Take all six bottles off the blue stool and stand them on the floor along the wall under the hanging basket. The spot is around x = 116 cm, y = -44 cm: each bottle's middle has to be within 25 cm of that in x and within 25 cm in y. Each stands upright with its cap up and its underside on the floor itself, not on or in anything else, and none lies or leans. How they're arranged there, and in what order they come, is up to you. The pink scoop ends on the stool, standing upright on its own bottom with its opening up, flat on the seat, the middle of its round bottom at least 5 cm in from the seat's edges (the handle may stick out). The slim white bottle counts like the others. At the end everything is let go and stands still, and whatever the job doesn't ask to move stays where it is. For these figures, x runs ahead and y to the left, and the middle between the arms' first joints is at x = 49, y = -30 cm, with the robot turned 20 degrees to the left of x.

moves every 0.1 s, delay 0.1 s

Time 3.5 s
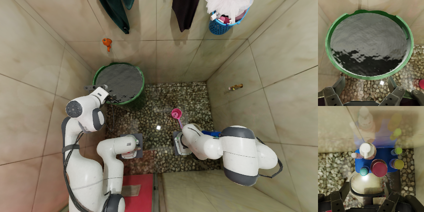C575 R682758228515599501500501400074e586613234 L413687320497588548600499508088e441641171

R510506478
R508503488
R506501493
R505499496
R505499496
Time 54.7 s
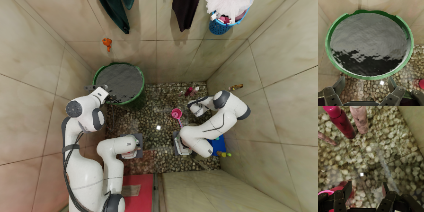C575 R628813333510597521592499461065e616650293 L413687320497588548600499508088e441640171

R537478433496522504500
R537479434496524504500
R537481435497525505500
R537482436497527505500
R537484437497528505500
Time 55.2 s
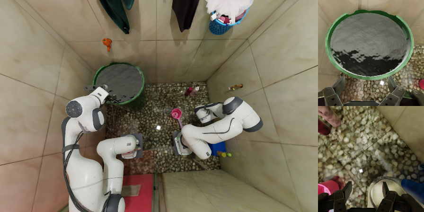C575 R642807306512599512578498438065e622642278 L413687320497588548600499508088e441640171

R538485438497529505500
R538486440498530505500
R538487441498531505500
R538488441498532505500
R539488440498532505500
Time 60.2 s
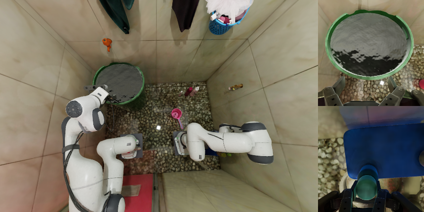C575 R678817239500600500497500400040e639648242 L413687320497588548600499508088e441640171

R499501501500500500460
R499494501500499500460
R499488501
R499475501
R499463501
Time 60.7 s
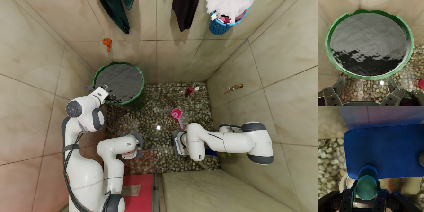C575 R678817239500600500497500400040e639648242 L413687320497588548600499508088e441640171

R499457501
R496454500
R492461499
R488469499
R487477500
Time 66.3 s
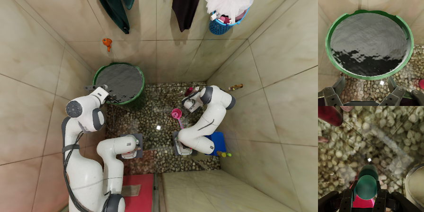C575 R605830336499600501569501427040e598660309 L413687320497588548600499508088e441640171

R441525540498480499490
R440525540498480499490
R440525541499479498490
R439526541499479498490
R440526541499479498490
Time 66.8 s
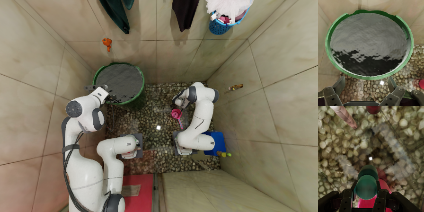C575 R580838352499600501585502448040e577668317 L413687320497588548600499508088e441640171

R440527542498478498490
R440527543498478498490
R441527544499478498490
R441527545499478498490
R441527545499478498490
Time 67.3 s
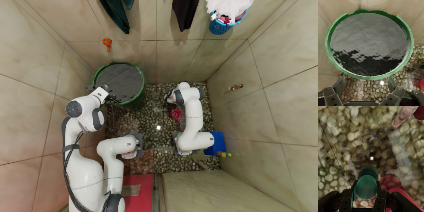C575 R557845365498600500595502469040e559677319 L413687320497588548600499508088e441640171

R447526542499479498490
R453525539500481497490
R466530531500485497490
R477536524500489497490
R489542515499493497490
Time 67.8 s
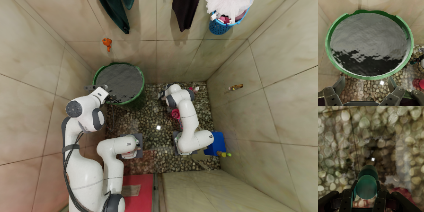C575 R534854379498600500600502494040e547691318 L413687320497588548600499508088e441640171

R498545510499495497490
R503539507499497497490
R503531507500498497490
R502522506500498498490
R501516506499498498490
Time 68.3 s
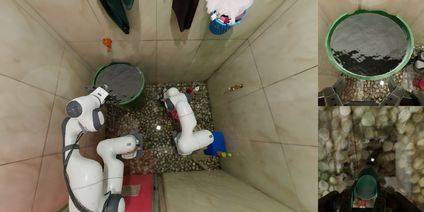C575 R532867381498600500600502497040e546706317 L413687320497588548600499508088e441640171

R501509505499498498490
R501504505499498498490
R502501504499498498490
R502500503499498498490
R503501501499498498490
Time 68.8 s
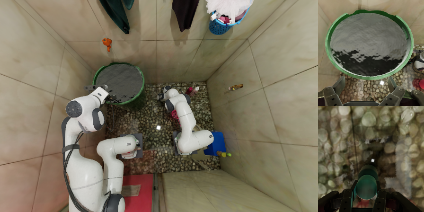C575 R531870382498600501600502498040e546710316 L413687320497588548600499508088e441640171

R503501501
R502501501
hold
hold
hold
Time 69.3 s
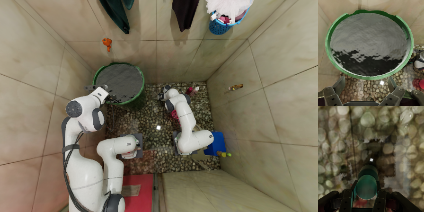C575 R532870382499600500600501499040e546711316 L413687320497588548600499508088e441640171

hold
hold
hold
hold
hold
R500500499500500500522
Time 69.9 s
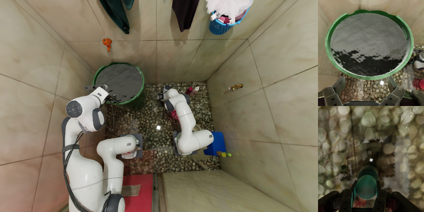C575 R532870382500600500600500499040e546711316 L413687320497588548600499508088e441640171

R500500499500500500522
R500500499500500500522
R500500499500500500517
R500492499
R500483499
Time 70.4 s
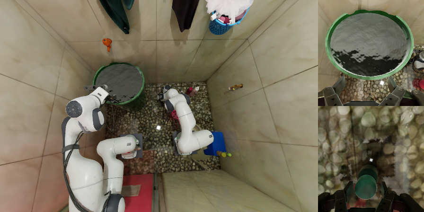C575 R532870382500600500600500499062e546710316 L413687320497588548600499508088e441640171

R502465498
R504448497500501500500
R513438488499504500500
R522434479498506500500
R540441465498510500500
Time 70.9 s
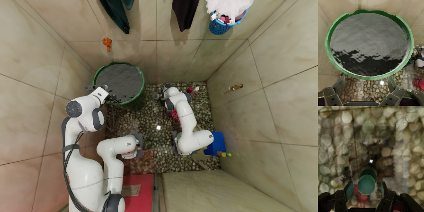C575 R533861385500600501600500498062e546702317 L413687320497588548600499508088e441640171

R554450454498514501500
R569458444498518501512
R577462438499520502512
R578463435499521502512
R575462435499521503500
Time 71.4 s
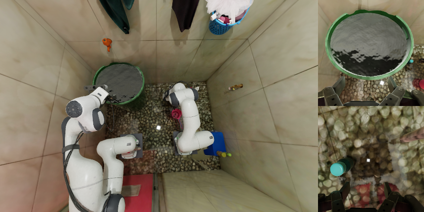C575 R557849373503600501598497479073e555683319 L413687320497588548600499508088e441640171

R573460436499520504500
R571458438500520504500
R570458440501519504500
R570458441501519503500
R570458442501519503500
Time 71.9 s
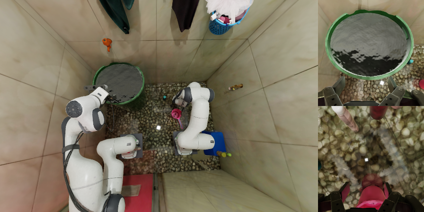C575 R589841353503600499588497452074e577671318 L413687320497588548600499508088e441640171

R569459443501519503500
R567459442502519503500
R565459441502519502500
R563459438502519502500
R560459436502519501500
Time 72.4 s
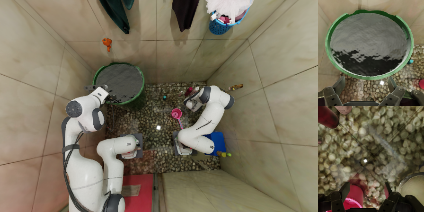C575 R619832333502600499571497429074e602661308 L413687320497588548600499508088e441640171

R556459433503519501500
R552459431503519500500
R548459427503519500500
R545459425503519499500
R541459423503519499500
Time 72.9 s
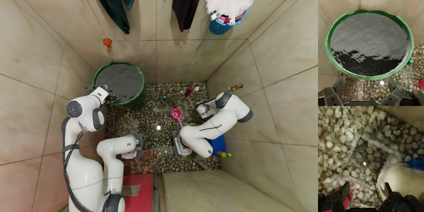C575 R645823308503600499547498412074e621653290 L413687320497588548600499508088e441640171

R538459422503518498500
R533459420503518498500
R530460418503517497500
R525460416503517497500
R522461414503517497500
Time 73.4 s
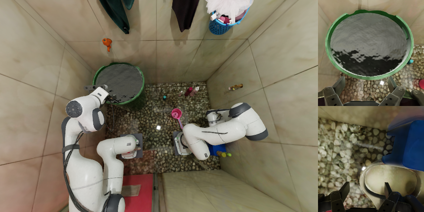C575 R663813277505600499519498402074e630644267 L413687320497588548600499508088e441640171

R519462412502516496500
R517462412502516496500
R515463412501516496500
R515463412501516496500
R515464412501516497500
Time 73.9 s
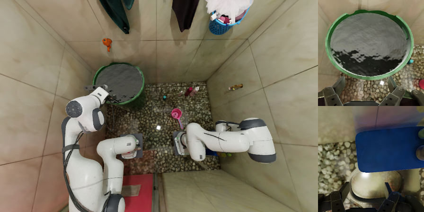C575 R675804242510599498492499400074e630637244 L413687320497588548600499508088e441640171

R516464412501515497500
R518471415500514497500
R521477418500514497500
R520493432500510498500
R518507445500507498500
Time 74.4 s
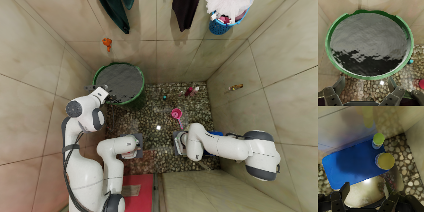C575 R682796209513599494468499405074e626633229 L413687320497588548600499508088e441640171

R514517465500503499500
R510525479
R507522491e513519482
R505515497501497500500e508513486
R504507499
